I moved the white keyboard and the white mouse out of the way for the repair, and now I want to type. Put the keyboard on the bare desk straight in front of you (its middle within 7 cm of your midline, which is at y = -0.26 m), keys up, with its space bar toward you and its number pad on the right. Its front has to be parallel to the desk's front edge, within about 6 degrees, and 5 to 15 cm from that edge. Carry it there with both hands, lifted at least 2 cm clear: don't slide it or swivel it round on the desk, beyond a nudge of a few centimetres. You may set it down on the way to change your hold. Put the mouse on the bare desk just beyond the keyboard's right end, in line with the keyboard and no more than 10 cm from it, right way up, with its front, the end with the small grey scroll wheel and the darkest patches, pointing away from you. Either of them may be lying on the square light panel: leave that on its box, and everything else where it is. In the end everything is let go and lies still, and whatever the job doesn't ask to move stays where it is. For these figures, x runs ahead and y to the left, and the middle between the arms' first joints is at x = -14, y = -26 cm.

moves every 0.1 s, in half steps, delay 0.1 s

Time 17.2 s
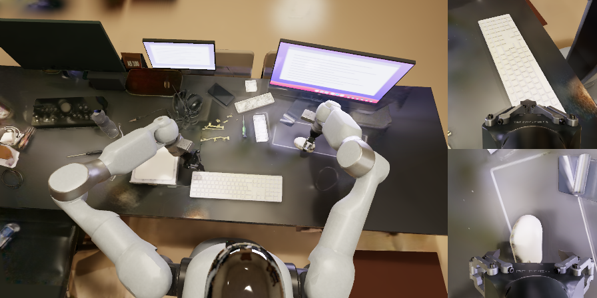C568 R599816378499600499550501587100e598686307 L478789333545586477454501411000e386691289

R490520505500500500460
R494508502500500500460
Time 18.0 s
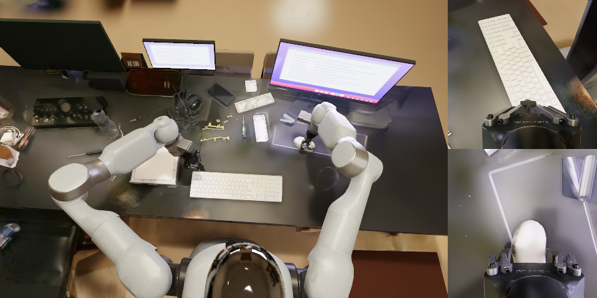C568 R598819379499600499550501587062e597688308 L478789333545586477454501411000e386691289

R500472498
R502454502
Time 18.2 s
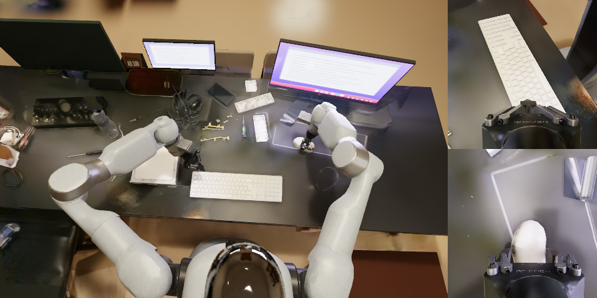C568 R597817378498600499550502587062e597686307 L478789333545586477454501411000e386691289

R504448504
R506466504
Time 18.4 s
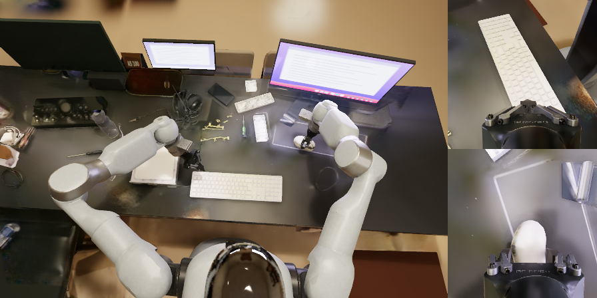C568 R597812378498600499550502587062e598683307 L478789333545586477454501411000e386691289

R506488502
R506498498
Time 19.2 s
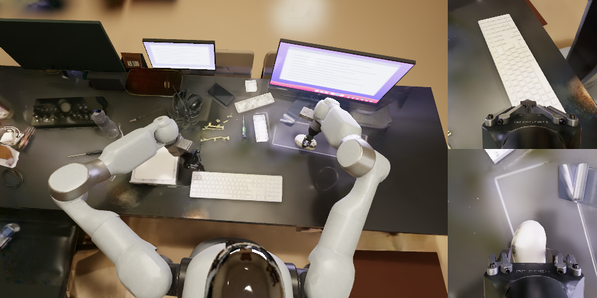C568 R598810378498600499550501587062e598681306 L478789333545586477454501411000e386691289

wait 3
R497494484500490500490
R494490468500480500490
R486490449500464500490
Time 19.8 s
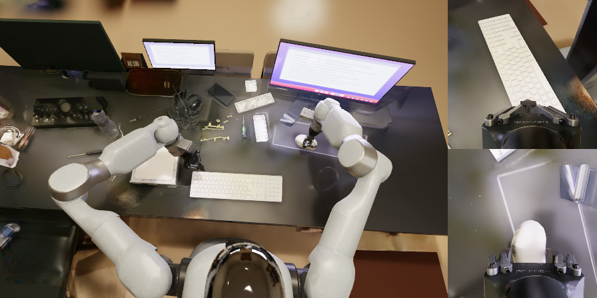C568 R598809376499600500543501590062e599678305 L478789333545586477454501411000e386691289

R484492435498452500490
R481494429496444500490
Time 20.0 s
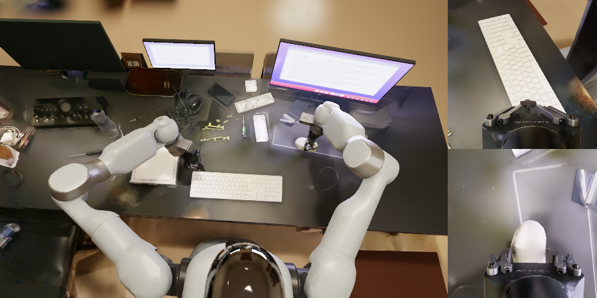C568 R597808370499600500526500596062e600673303 L478789333545586477454501411000e386691289

R481498429498442500490
R481500431498442502490e526468472
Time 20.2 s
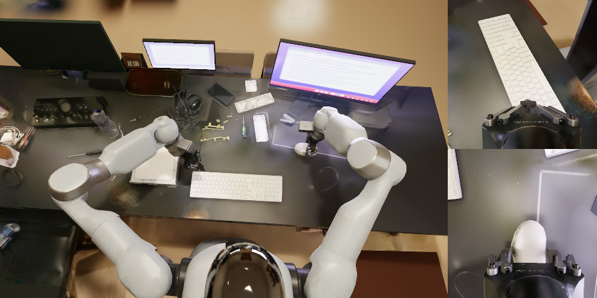C568 R596807364500600500505500600062e602669300 L478789333545586477454501411000e386691289

R481502431498440502490e530474472
R478502437498442504490
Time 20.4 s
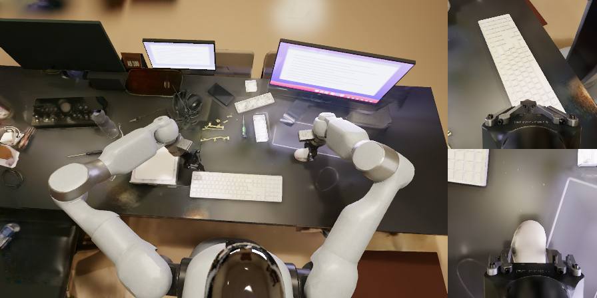C568 R595807358501600500482501598062e604666298 L478789333545586477454501411000e386691289

R476500438498440502490
R484502439498440500490
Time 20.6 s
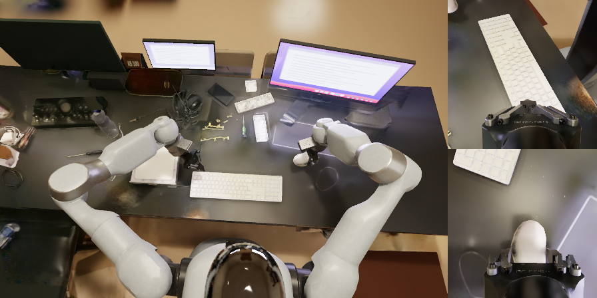C568 R593807352500600500460500592062e605663296 L478789333545586477454501411000e386691289

R482502437498442500490e515480479
R482502437498442502490e520484477
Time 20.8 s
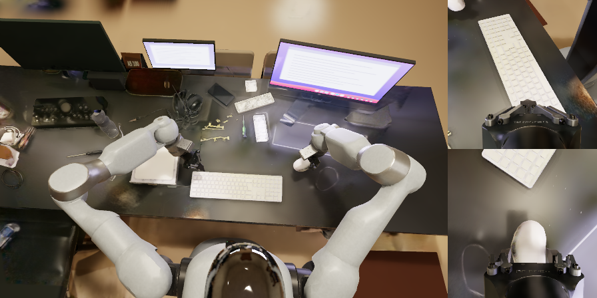C568 R593807346502600500441502581062e606660294 L478789333545586477454501411000e386691289

R478500437496442504490
R482500435498442502490
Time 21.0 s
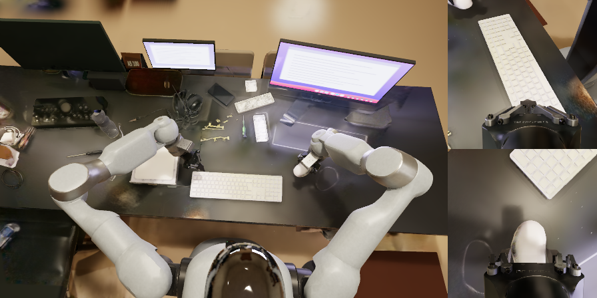C568 R591807341501600499424501565062e607658292 L478789333545586477454501411000e386691289

R481500433498442500490
R481502425496440500490
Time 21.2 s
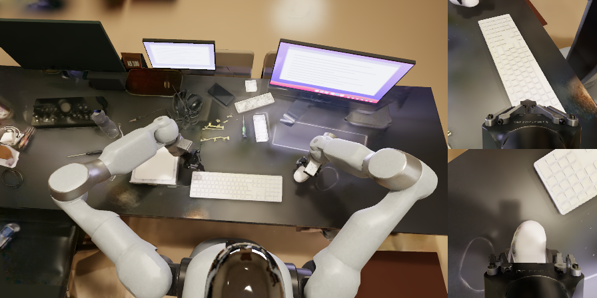C568 R590807335502600500412502547062e608656290 L478789333545586477454501411000e386691289

R479502423498440502490e528492472
R479516423498448502490e533506478
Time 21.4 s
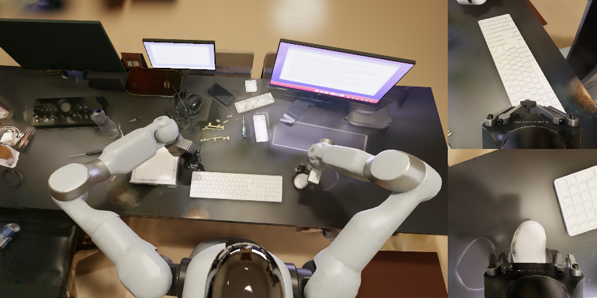C568 R589807328503600500403503525062e610655287 L478789333545586477454501411000e386691289

R475532426496454504490
R480544447496474502490
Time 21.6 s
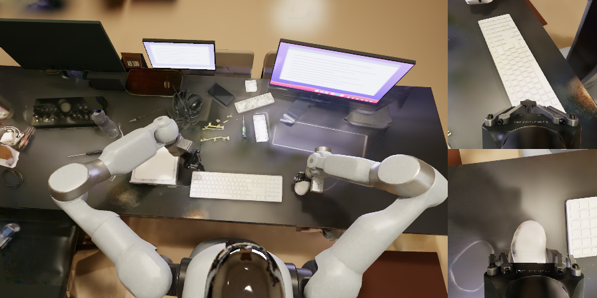C568 R587810322502600501400502507062e612656286 L478789333545586477454501411000e386691289

R490554465
R495542482
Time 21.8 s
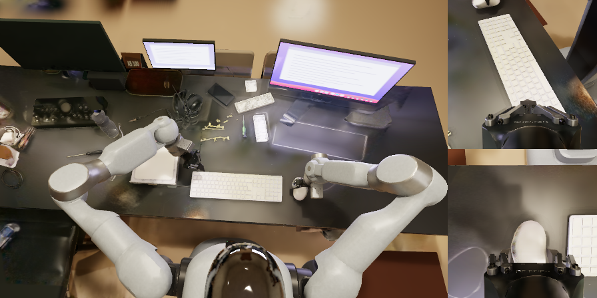C568 R586815318502600500400502506062e612658288 L478789333545586477454501411000e386691289

R495528492
R496514500
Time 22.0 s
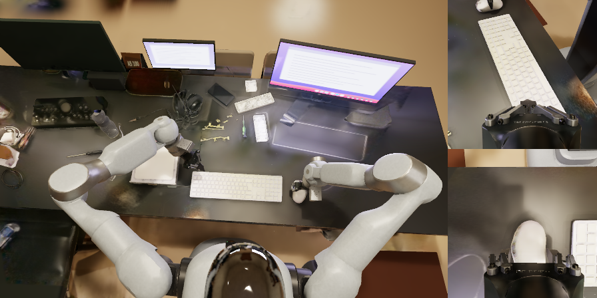C568 R586818317502600499400502506062e612661289 L478789333545586477454501411000e386691289

R496506498
R494502500
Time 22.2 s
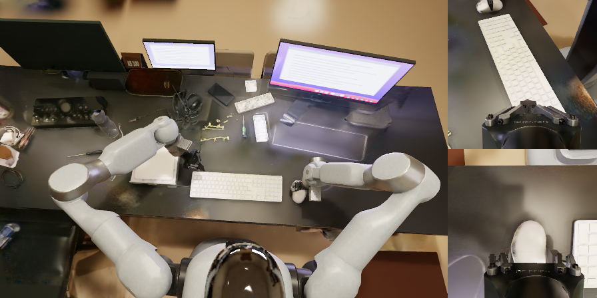C568 R586819317502600499400502506062e612661290 L478789333545586477454501411000e386691289

R494502498
R496502498
R496502496
R496502496
R498502498
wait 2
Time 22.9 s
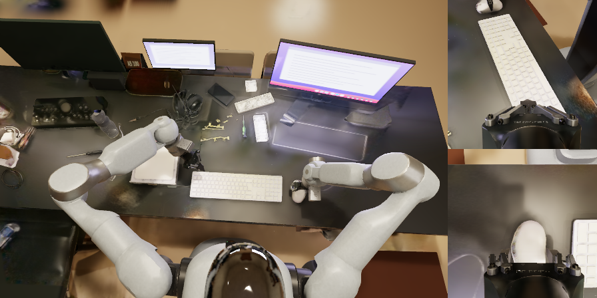C568 R586819318501600499400501505062e612661290 L478789333545586477454501411000e386691289

R498500498500500500525
R498500498500500500525
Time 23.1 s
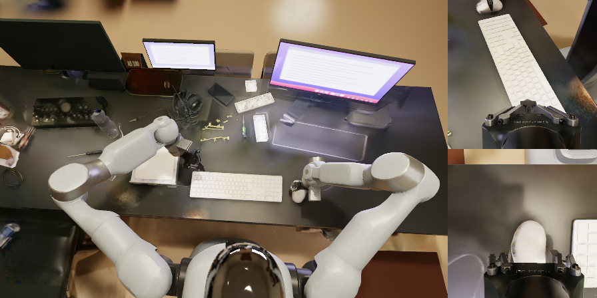C568 R586819318501600499400501505066e612661290 L478789333545586477454501411000e386691289

R500500498500500500519
R500500498500500500505
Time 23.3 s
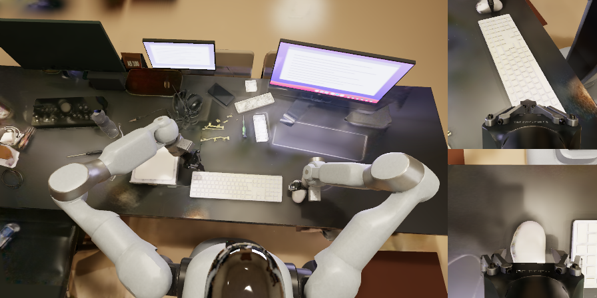C568 R586819318501600499400501505085e612661290 L478789333545586477454501411000e386691289

hold
hold
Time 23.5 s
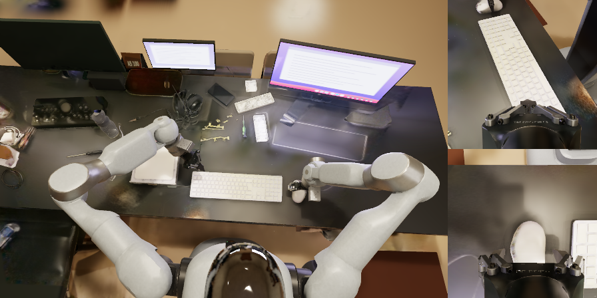C568 R586819317501600499400501505086e612661290 L478789333545586477454501411000e386691289

hold
R500478500
R500456500
R510422501
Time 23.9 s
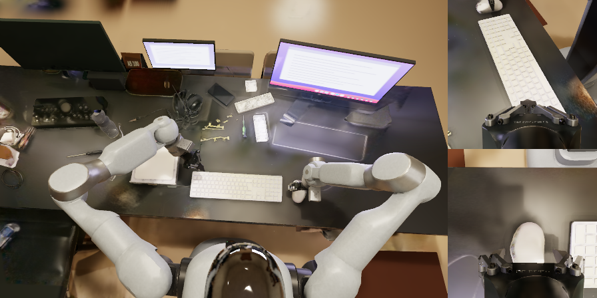C568 R585815317501600499400501505086e612658287 L478789333545586477454501411000e386691289

R522400495
R547410487e542444407
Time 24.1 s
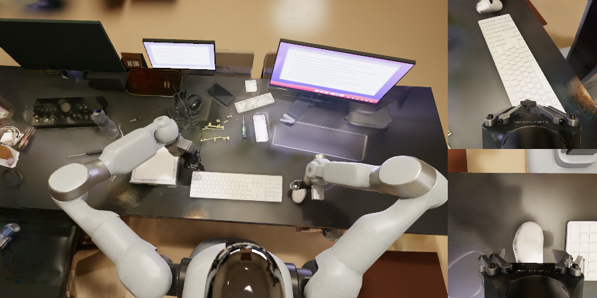C568 R588805316501600499400501505086e614652281 L478789333545586477454501411000e386691289

R571428477e553462398
R562454476
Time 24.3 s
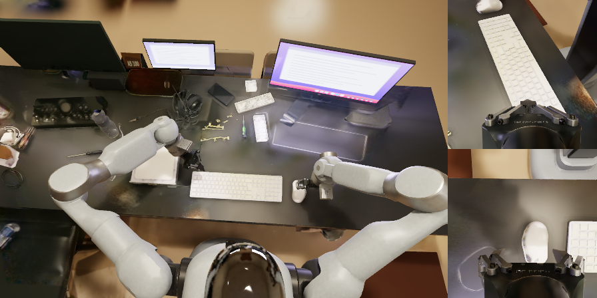C568 R595798313502600499400502504086e618647272 L478789333545586477454501411000e386691289

R545470487
R523486490
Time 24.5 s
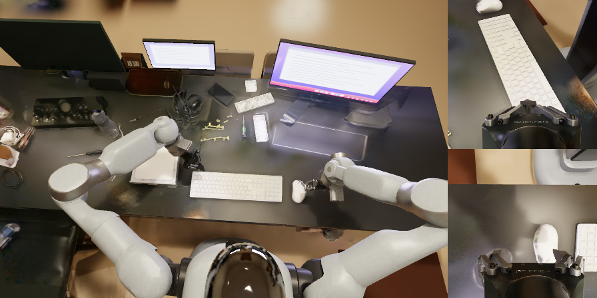C568 R600794312502600499400502505086e621645266 L478789333545586477454501411000e386691289

R508494497
hold
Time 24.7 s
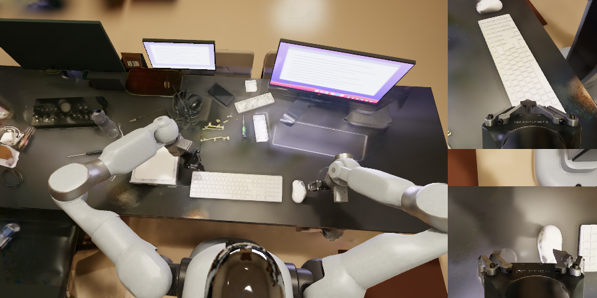C568 R601794312502600499400502505086e622645264 L478789333545586477454501411000e386691289

hold
hold
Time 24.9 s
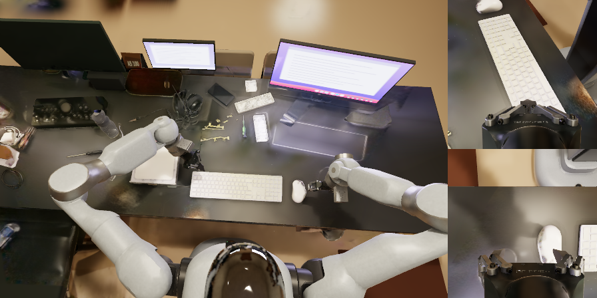C568 R601794312501600499400502505086e622645264 L478789333545586477454501411000e386691289

hold
hold
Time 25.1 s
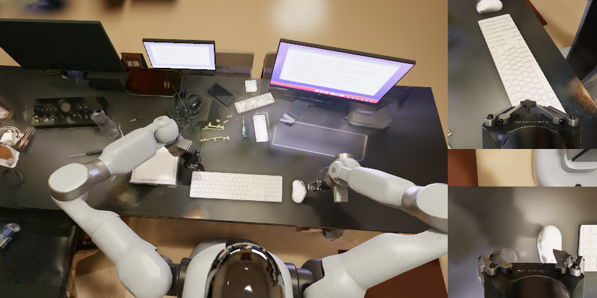C568 R601794312501600499400501505086e622645264 L478789333545586477454501411000e386691289

hold
hold
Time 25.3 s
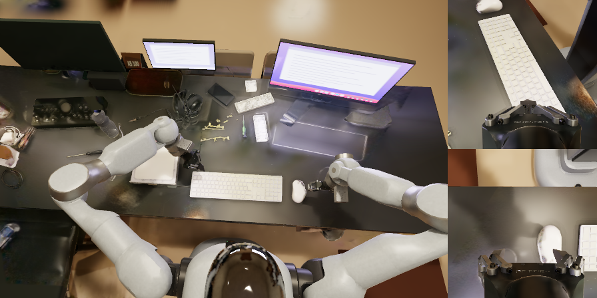C568 R601794312501600499400501505086e622645264 L478789333545586477454501411000e386691289

hold
hold
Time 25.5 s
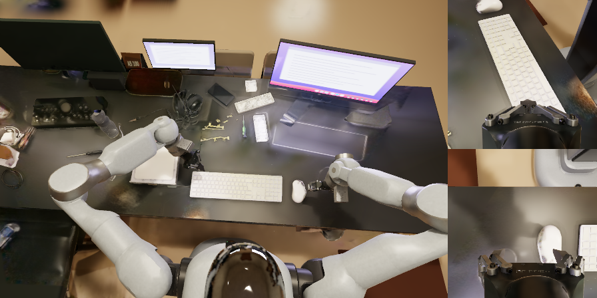C568 R601794312501600499400501505086e622645264 L478789333545586477454501411000e386691289

hold
hold
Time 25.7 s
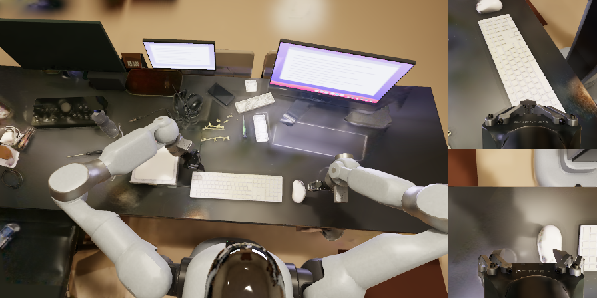C568 R601794312501600499400501505086e622645264 L478789333545586477454501411000e386691289

hold
hold
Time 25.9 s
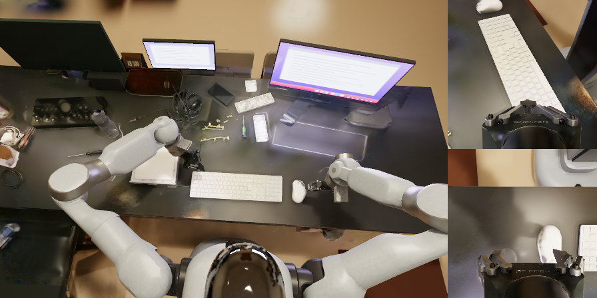C568 R601794312501600499400501505086e622645264 L478789333545586477454501411000e386691289

done
